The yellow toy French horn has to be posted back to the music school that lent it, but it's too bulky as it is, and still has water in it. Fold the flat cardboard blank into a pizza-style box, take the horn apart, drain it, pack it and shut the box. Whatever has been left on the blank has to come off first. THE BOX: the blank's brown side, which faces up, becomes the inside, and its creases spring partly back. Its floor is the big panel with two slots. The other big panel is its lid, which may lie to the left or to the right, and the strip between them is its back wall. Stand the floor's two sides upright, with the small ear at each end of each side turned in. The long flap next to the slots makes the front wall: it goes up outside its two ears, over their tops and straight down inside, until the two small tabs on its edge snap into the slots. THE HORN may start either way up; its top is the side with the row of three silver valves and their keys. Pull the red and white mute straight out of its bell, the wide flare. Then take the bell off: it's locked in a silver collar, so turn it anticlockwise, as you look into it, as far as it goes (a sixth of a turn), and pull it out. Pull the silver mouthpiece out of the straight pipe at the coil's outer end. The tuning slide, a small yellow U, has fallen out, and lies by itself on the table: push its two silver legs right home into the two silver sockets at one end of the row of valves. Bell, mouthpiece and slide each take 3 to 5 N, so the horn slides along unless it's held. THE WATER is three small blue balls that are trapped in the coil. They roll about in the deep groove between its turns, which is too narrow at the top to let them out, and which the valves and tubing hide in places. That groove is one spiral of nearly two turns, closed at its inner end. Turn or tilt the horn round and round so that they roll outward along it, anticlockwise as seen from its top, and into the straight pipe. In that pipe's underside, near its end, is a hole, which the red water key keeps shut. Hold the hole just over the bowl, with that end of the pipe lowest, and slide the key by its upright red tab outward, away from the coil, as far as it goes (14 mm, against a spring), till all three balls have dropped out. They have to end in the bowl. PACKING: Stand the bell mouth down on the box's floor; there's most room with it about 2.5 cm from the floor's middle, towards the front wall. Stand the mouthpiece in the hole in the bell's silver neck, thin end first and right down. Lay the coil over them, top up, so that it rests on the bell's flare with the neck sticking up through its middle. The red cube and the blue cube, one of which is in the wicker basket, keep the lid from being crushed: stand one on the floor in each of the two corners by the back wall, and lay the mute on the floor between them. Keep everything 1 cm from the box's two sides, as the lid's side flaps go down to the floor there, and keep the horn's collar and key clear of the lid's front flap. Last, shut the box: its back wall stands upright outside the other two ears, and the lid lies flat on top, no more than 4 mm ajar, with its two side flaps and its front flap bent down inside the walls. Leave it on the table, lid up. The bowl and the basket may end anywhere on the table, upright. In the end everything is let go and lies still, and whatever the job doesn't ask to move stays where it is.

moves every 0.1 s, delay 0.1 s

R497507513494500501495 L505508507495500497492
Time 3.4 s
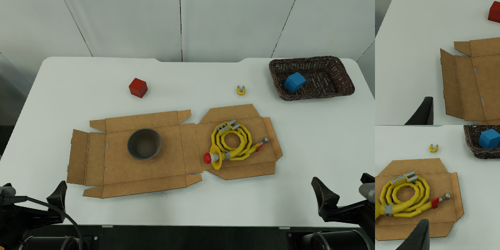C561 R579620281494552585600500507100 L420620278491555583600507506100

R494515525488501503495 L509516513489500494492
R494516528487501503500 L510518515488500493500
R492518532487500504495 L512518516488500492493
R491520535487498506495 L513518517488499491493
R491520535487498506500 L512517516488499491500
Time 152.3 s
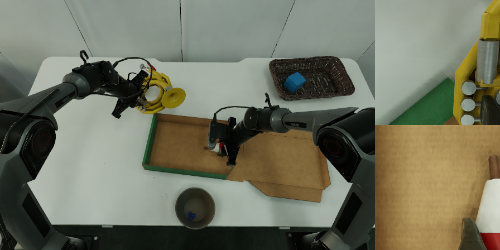C561 R527686325469595505512499599036 L460661359527591530556460572014

hold
hold
hold
R500500500500500500516 L507496500504505498490
R500500500500500500516 L514491500508511495490
R500500500500500500511 L519488499511516492490
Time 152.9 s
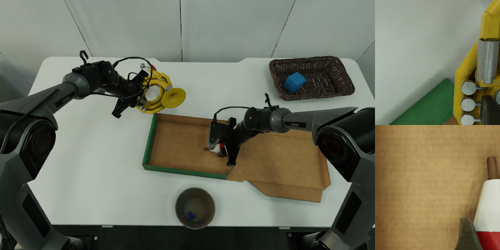C561 R527686325469595505512499599045 L461660359528591531558458570014

L522487497512517491490
L522487496512517490490
L521487496512517490490
R502485499 L521487496512517490490
R504470499 L521487496511517491490
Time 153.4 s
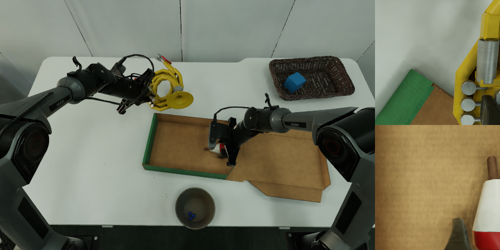C561 R527686325469595505512499599051 L469655360545581537565441548014

R504469500 L516491496508512493490
R504463498 L517491494507513492490
R504458499500499501500 L520491491507515491490
R503465500 L517494491504513492490
R499468502496504505506 L520494490505514491490
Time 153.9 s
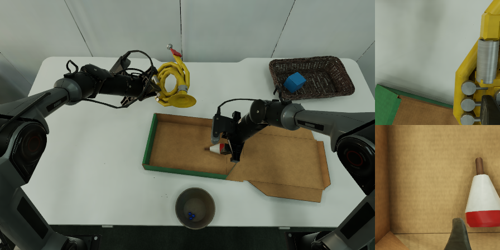C561 R528676325468595505513499599051 L474650362558570541566430525014

R496471502492509508506 L522494489506516490490
R493468503489513512508 L525492490508519489490
R490466503488515515505 L527489490509520488490
R488466502488515516507 L528487491509521487490
R488466502488515516505 L528484492510521486490
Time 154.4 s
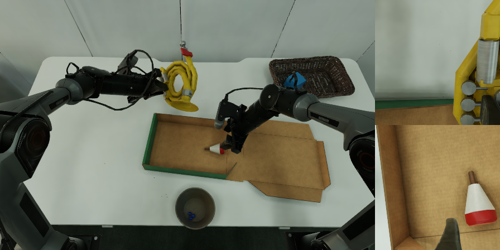C561 R527664326457590499527514595061 L482646361573558536562422500014

R488465502488515515508 L528483491510521486490
R488464503488515515506 L527482491510521486490
R488464503488515516508 L520487491506515488490
R488464502488515516505 L514491491502509491490
R488464502489515516507 L509495491499505493490
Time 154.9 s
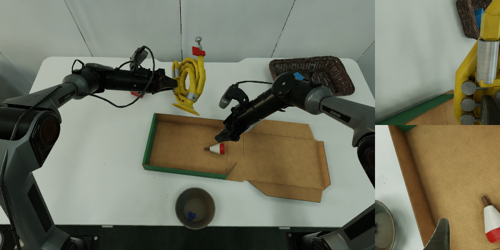C561 R524655327442581496543535584072 L489642361585546527552418476014

R488464502489515516506 L507496492498504494490
R488463503489515516508 L506496492497504494490
R489464502488515516505 L506497492497504494490
R489464501488515516507 L505497493497503495490
R489465500487514516506 L504497495498502497490
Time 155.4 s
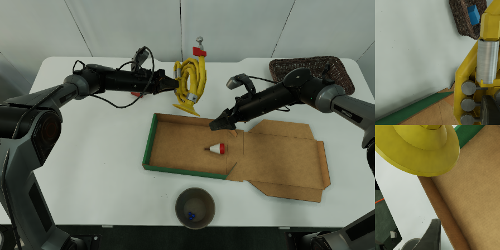C561 R520644329426568499551557565083 L491641360587543524548416474014

R489466499487514516508 L502498498
R489466499487514516505
R490466499488514516508
R491469499490512514506
R493473499492509512500
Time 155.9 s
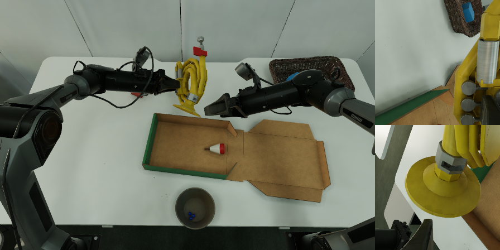C561 R517634331415552507550576540094 L492640359589541522546415474014

R491481499495506509500
R490487499498504506500
R489491499499502504500
R488493499500501503500
R488493499500501503500
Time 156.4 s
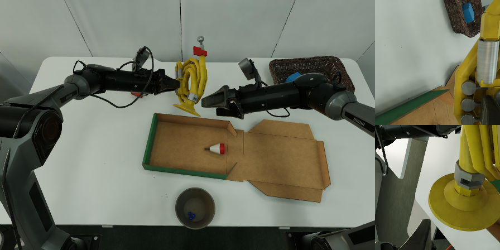C561 R514628332411544512545585528097 L492640359589541522546415475014

R488494500500501503500
R490496500
R493497499
R495498499
R496499498
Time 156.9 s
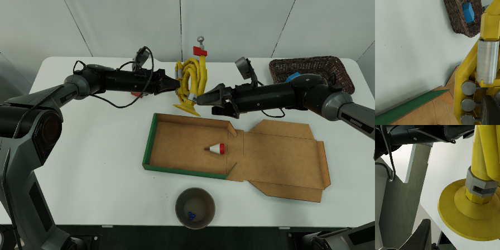C561 R511627332410542514544586527097 L492640359589541522546415475014

R496499498
R496499498
R497499499
hold
hold
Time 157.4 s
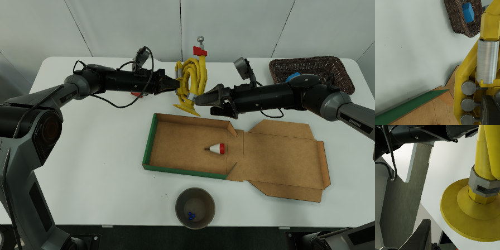C561 R510627332410541513544586527097 L492640359589541522546415475014

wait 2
R488504501
R475510503
R468513504500500501500
R467513506
R475509506
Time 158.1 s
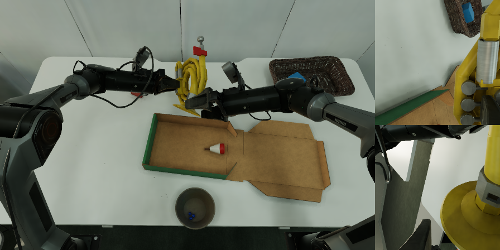C561 R502631331410541512543587526097 L492640359589541522546415475014

R483505506
R492501505
R497499504
R499498503
R499498502
